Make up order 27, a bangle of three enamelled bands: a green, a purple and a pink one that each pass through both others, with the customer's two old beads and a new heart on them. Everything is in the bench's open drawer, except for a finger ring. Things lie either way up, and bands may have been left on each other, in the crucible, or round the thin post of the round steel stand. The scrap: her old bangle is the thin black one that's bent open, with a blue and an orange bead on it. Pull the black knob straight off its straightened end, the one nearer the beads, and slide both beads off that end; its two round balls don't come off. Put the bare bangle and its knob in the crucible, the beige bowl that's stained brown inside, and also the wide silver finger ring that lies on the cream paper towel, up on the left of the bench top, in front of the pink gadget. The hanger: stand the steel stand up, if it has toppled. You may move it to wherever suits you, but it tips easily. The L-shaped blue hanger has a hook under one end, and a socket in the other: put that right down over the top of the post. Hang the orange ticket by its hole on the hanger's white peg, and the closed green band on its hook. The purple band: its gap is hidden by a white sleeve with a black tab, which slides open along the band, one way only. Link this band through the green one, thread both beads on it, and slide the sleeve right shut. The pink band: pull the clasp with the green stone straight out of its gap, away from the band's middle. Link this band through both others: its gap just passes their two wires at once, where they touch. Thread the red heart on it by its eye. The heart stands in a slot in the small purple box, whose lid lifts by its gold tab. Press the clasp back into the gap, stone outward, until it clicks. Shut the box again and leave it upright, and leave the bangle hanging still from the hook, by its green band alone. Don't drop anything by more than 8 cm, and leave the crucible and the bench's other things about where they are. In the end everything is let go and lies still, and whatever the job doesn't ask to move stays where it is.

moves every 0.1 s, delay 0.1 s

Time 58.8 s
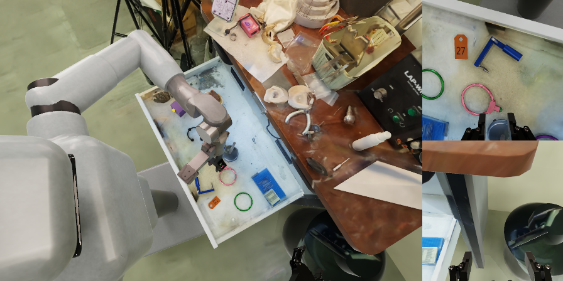C575 R578678210565559548559501419070e461669166 L502701280497597475427515567028e448634357

L497515480509518498500
L496516479509518498500
L496516478509517498500
L496515480508516498500e533487474
L498509488505510499500e523485483
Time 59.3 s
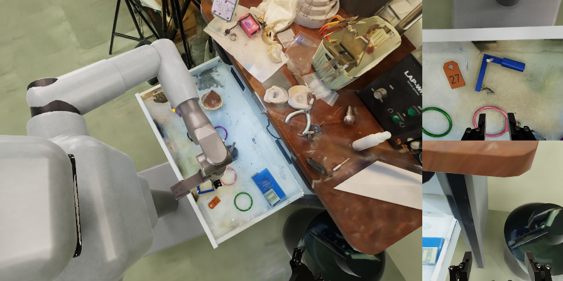C575 R578678210565559548559501419070e461669166 L501708271496599491449506586028e464631348

L499507491505509499500
L500508491505509498500
L497507489505509499500e519487481
L497506491504507499500e519482483
L502503496503505499500
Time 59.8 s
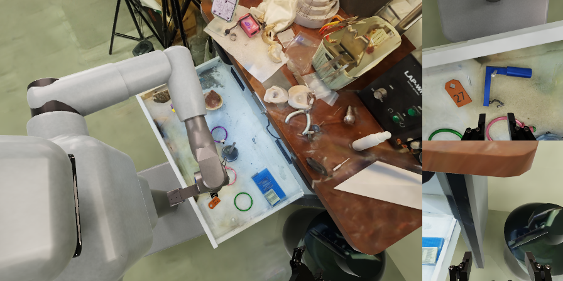C575 R578678210565559548559501419070e461669166 L499713264497600501465498594028e475625339

L500503497502504500500
L500503495502504499500e511485488
L499504494502504499500e514480486
L501503497503505499500
L500504497503504499500
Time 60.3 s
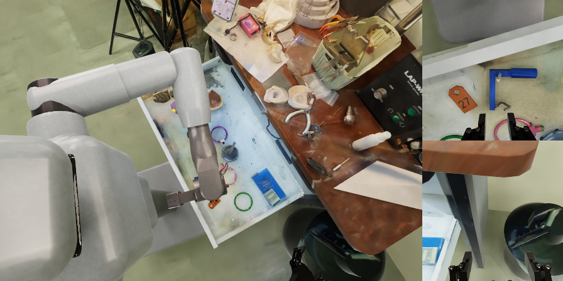C575 R578678210565559548559501419070e461669166 L499715262498600505472494596028e481618333

L499503497501503500500e509485488
L499501498e507485492
L504499503
hold
hold
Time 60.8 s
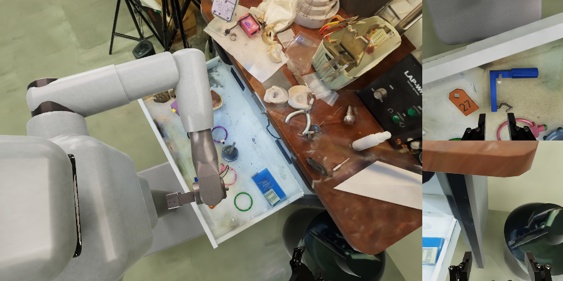C575 R578678210565559548559501419070e461669166 L499715261499600507475493597028e483614329

hold
hold
L496509499500500499490
L494516499501500499490
L492513499501500501494
L495511498e503498493
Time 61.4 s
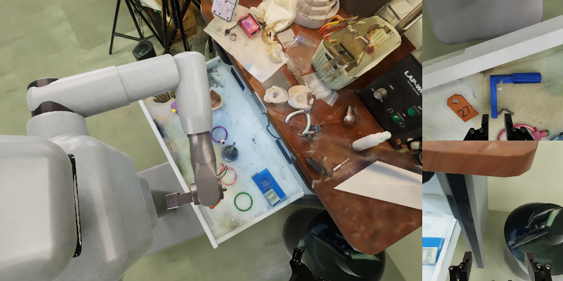C575 R578678210565559548559501419070e461669166 L499718261500600508475493597020e483616329

L497511499e503497493
L498510502
L498509501
L497507499
L498507499
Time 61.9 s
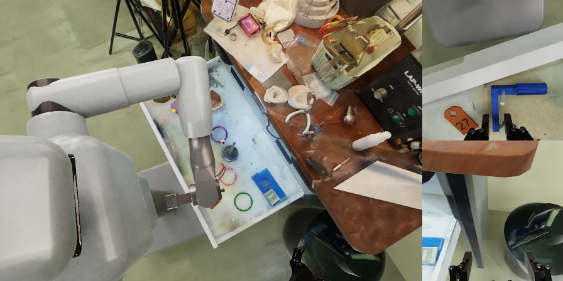C575 R578678210565559548559501419070e461669166 L497723261499600508475492597019e484616326

L499507500
L499507500
L499506500
L499504499
L499502499
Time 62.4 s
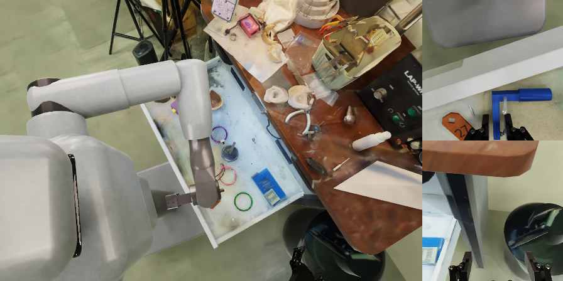C575 R578678210565559548559501419070e461669166 L497726261499600508475492596019e484618325

L499500499
hold
hold
L499500500500499500480
L499500500500499500480
L499500500500500500491
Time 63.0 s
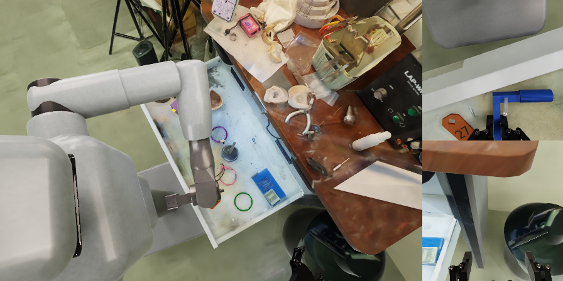C575 R578678210565559548559501419070e461669166 L497727260499600508475492596008e484618325

L500500500500500500492
L500500500500500500492
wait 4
R490501509502497499500 L500486500
R480502518503495498500 L500472501
R473505523504494498500 L507467503494499497492
R471505526504493497500 L510470508490498495492
R472506525504493498500 L510474512490498495492
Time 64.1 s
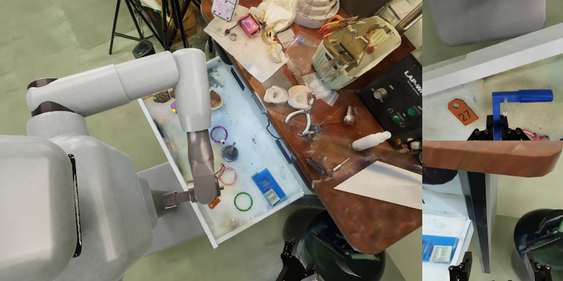C575 R571679217564554555565501424070e454669167 L497717262501600503474497596008e482613331

R472506524504493498500 L509476510489499495492
R471505525504493498500 L509477511488499495492e478483535
R471506525504493498500 L509478512489498495492e476485533
R471505525504493498500 L509479513489498495492
R471506525504493498500 L509478512488499496492
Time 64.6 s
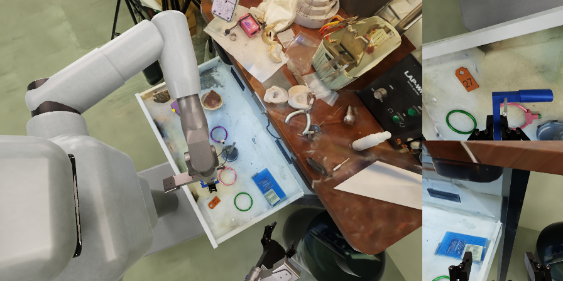C575 R557680229559546566574502432070e441667169 L501706267510598483472519594008e471605349

R472505524504494498500 L510478512489498495492
R471505524504494498500 L511478512489498495492
R471505525504493498500 L508478512488499495492
R472505524504493498500 L510478513489498495492
R472505523504493498500e486490492 L509478512489498496492
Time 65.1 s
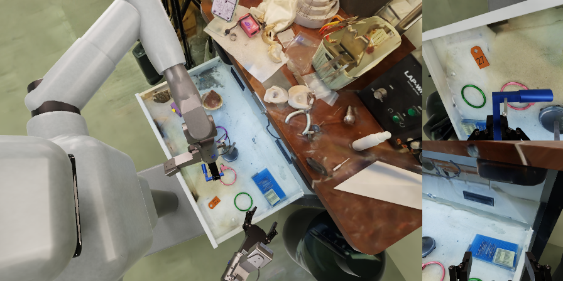C575 R545682240553539575581503441070e431664170 L505697272518592465473539588008e457602362

R471506524504493498500e488490490 L511477512489498495492e466504517
R471507523503493498500 L511479513489498495492e467505515
R471507524503493499500 L509480511488498495492
R472506524504493498500 L510481513488497495492
R473506524504494498500 L510482513489497496492
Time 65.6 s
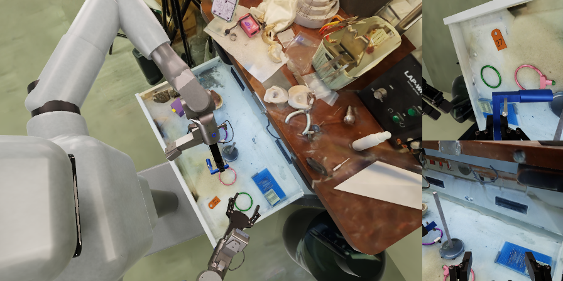C575 R530683254544530584588502453070e425660167 L510685278527580446475560576008e440603370

R472507523503494499500e495494493 L510483514489498496492
R471505524504493498500e498495491 L510483513489498495492
R472505523504493498500 L510485514489497495492
R474506522503494498500 L511483515487498495492
R475505521503494498500 L513481518484498494492
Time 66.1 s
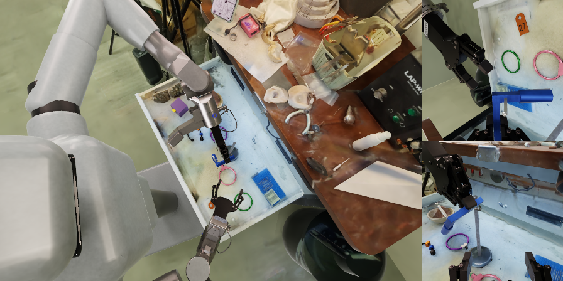C575 R516685265536522591593500463070e423658166 L514676284535563431479577560008e429604372

R485504513502496500500 L514481521483497494492
R495503504 L513483521484496494492
Re503499494 L514483520484496494492e492512500
Re504499493 L513483519483497494492e497514499
L514482520483497494492
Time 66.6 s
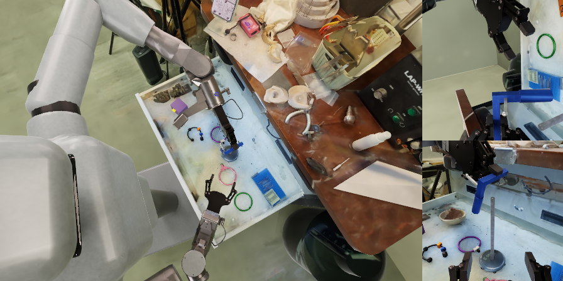C575 R511686269532519593594500467070e423658165 L520666292544538418487592536008e423608373

L513485519485498494492
L509491512491498496492
L507493509492498497492
L507489508491499497492
L507492509492499497492
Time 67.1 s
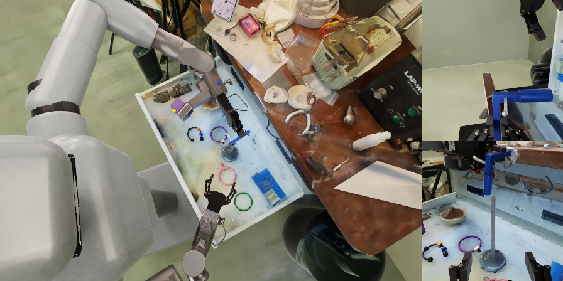C575 R511686270532519593595500468070e423658165 L525658300550512414496599511008e425612372

L506492507493499497492
L503496504497500499492
L502501502498500499492
L502504502
L502506502
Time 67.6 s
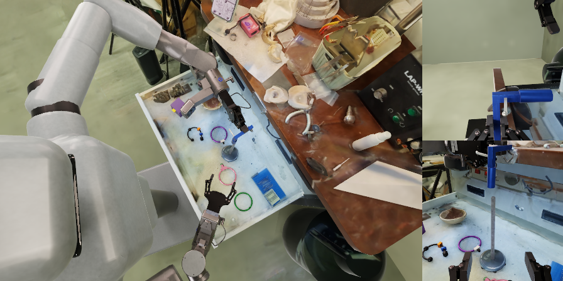C575 R511686270532519593595500468070e423658165 L526656303550503414499600503008e427614371

L502505502498500499492
L502506501
L502506501
L501503501
Le498504499
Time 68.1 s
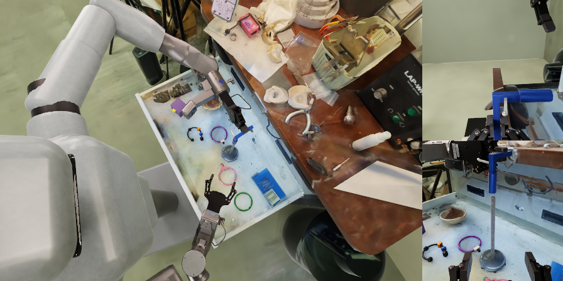C575 R511686270532519593595500468070e423658165 L527659303550501414500600501008e429616371

hold
hold
hold
hold
L501501500499500500492
L501503500
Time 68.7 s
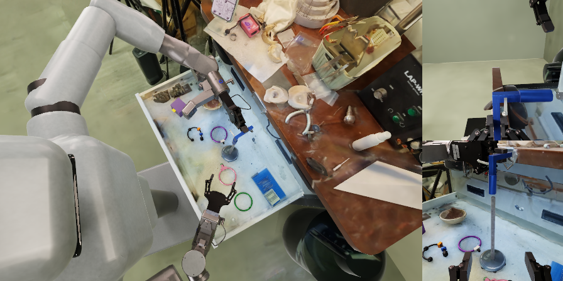C575 R511686270532519593595500468070e423658165 L527659304551501414500600501008e429617371

L501505500
L500505500
L500504499
L500502499
hold
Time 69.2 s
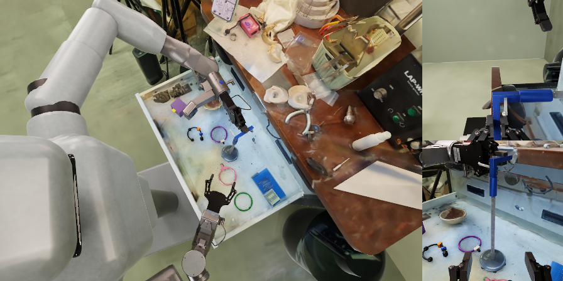C575 R511686270532519593595500468070e423658165 L528661304550500414500600500008e430618370

hold
hold
L500502499
L500503499
L500502499
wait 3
L500501500
L500502500
hold
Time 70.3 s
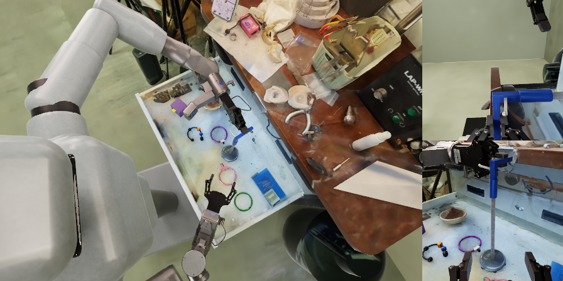C575 R511686270532519593595500468070e423658165 L528662303550500414500600500008e430618370

hold
hold
hold
L500501500
L500502500
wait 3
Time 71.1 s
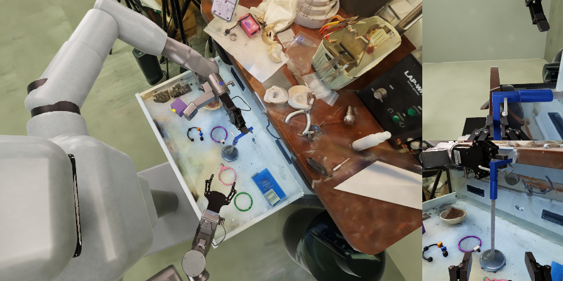C575 R511686270532519593595500468070e423658165 L528662304551500414500600500008e430619370

hold
L500503500
L500506500
L499508500
L500504500
L500504500
L500505500
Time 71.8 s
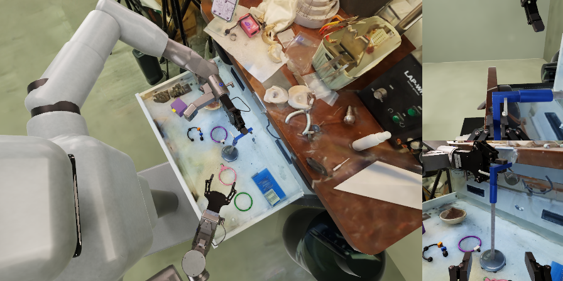C575 R511686270532519593595500468070e423658165 L528665304551500414500600500009e431620369

L500506500
L500504500
L500504500
L500505500
L500506500
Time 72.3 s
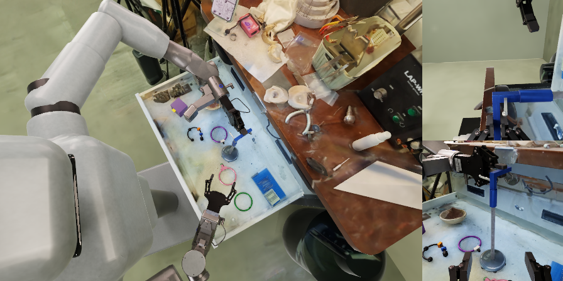C575 R511686270532519593595500468070e423658165 L528667304550500414500600500009e432621369

L500504500
L500504500
L500505500
L500506500
L500504500
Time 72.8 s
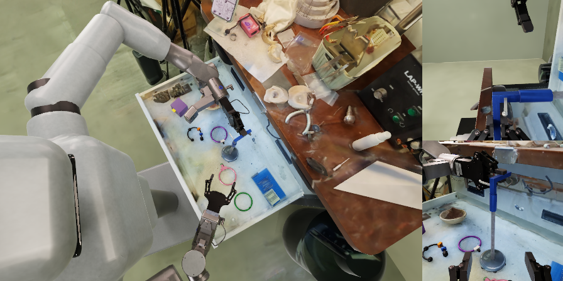C575 R511686270532519593595500468070e423658165 L528670304550500414500600500009e433622368

L500503499
L500500500
hold
hold
hold
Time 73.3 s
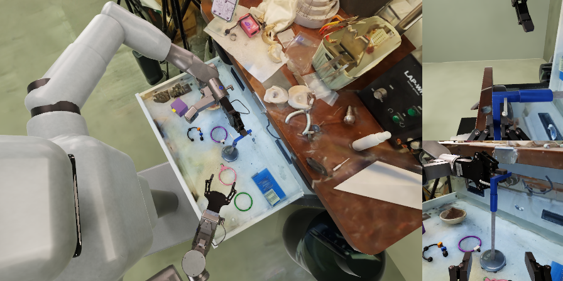C575 R511686270532519593595500468070e423658165 L528670304551500414500600500009e433622368

hold
L500501500500500500514
L500500500499500500511
L500500500499500500508
hold
hold
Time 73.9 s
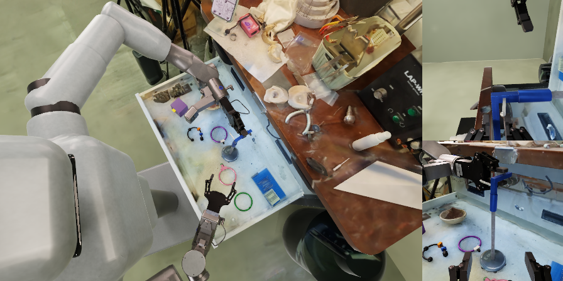C575 R511686270532519593595500468070e424658164 L528670304551500414500600500018e433622368

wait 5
R509500492498499500500 L493499513
R519500484496497501500 L486499525
R528498478494496500500 L490489518506498503500
R531497477493495499500 L496477502510498506500
R528497479494496499500 L497466493509500505500
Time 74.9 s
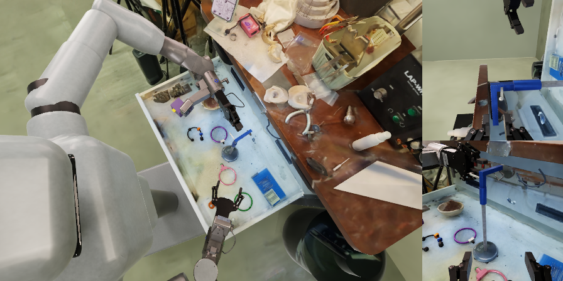C575 R518687263526526593596501472070e431660161 L524668309551507414495600505018e428618370

R528498479494496500500 L499477489509500505500
R529499477494495501500 L501488486510499505500
R530499478494496499500 L502492485510500505500
R529499478494496499500 L502494485510500506500
R529499477494496501500 L503496485510499506500e496496501
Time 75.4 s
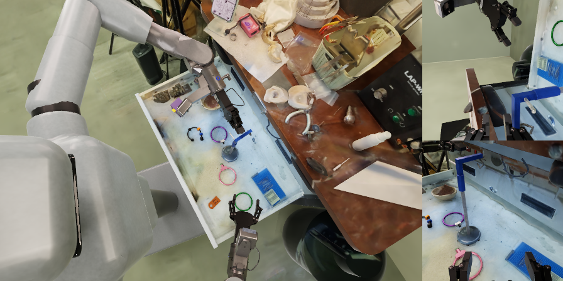C575 R531687253518536592598500481070e447662156 L524662303550528418482596522018e421610372

R530498478494497500500 L502496485509499505500e497498500
R529498478494496500500 L502495485509499505500
R529499477494495501500 L502497484511499506500
R529498478495496500500 L503495485510500505500
R526498481495497500500e533484484 L503497482511500507500
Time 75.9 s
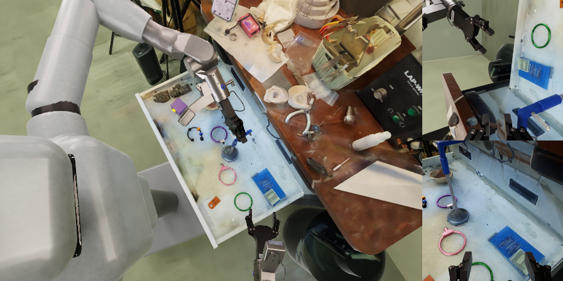C575 R543687243510545589599500489070e462661151 L525663297548547426470588537018e421608373

R524499482495496500500e533481482 L504501480514499509500
R515500488496497500500 L503505475515500508500
R506499496 L503510475515499508500
L502518475514499509500
Re503490490 L501525475514500509500e542506486
